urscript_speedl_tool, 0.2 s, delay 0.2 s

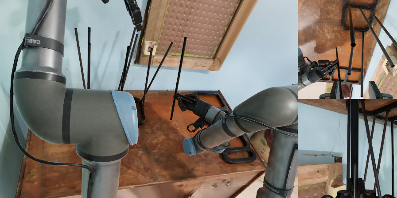R 282 689 759, -74 18 64, -65 1 -76, 11. L 31 361 748, 40 91 14, -33 -1 94, 46. Camera 920, 14 69 71, 98 -20 0

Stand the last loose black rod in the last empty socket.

speedl(in_tool([0.001, 0.065, 0.058, -0.15, -0.19, 0.00]), a=5) # right
rq_move(254) # right
speedl(in_tool([0.000, 0.000, 0.000, 0.00, 0.00, 0.00]), a=5) # left
rq_move(120) # left
